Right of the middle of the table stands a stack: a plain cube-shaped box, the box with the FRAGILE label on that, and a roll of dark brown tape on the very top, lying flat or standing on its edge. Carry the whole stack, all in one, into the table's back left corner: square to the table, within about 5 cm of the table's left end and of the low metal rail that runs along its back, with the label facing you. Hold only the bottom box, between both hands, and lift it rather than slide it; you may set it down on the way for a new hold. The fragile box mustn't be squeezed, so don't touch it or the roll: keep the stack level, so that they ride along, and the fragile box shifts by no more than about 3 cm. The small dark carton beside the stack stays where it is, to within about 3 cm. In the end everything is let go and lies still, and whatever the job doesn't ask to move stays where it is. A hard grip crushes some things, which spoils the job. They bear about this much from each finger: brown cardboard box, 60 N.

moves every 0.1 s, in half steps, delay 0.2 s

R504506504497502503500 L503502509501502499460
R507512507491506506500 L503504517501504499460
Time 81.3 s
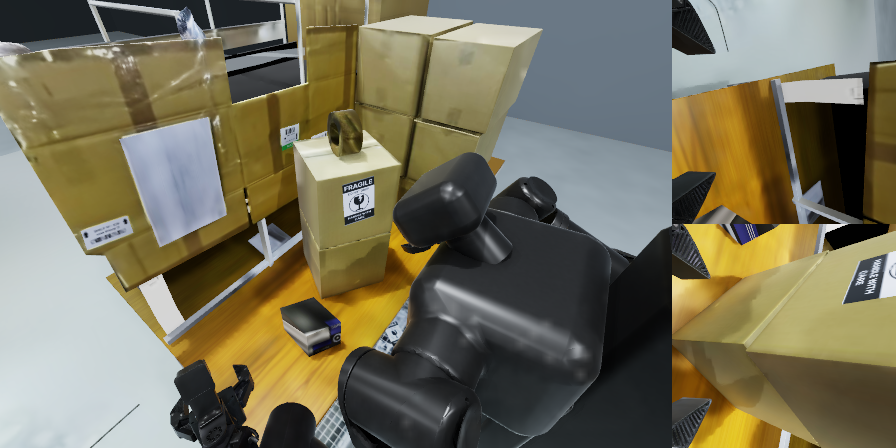C540 R553673439426560530536498593103e653629352 L431672325453558567582499558104e532663260

R514522514484514513500e506494506 L507508541504508499460
R520530523480518517500e507494507 L511510560507512499460
R528538526477520514500 L515512572509514497460e480502500
R524530524477520514500 L513512574509514497460e475502497
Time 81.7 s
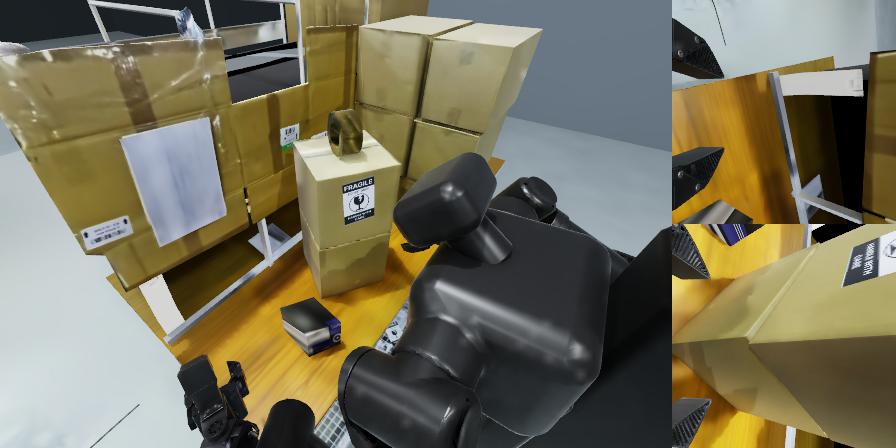C540 R555677441423556530543511590103e652629352 L433673332457556571584497554058e531664261

R514518520484516513500e506496511 L508510554504512499460
R512516521486516511500e514486517 L511510557506512497470
R515526516480516511500 L512508567507514499483
R513522513483514511500 L509506558507512499500e473500498
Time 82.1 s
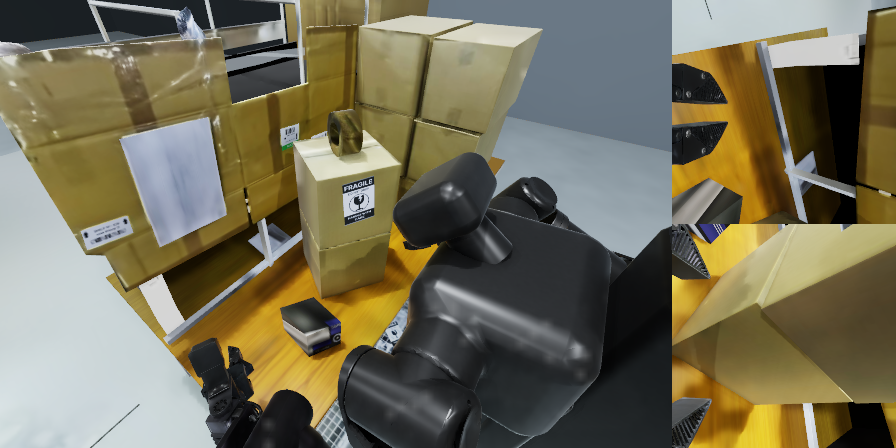C540 R558681445422553532552527581103e652630353 L435676344464554577588493546003e527664261

R510516518484516513500e506496511 L509506558506512497500e469500497
R511518520481518515500e511490517 L511510562504514499500
R511522511483514508500 L511506557506512500500
R508520511483516508500 L511506557506510500500
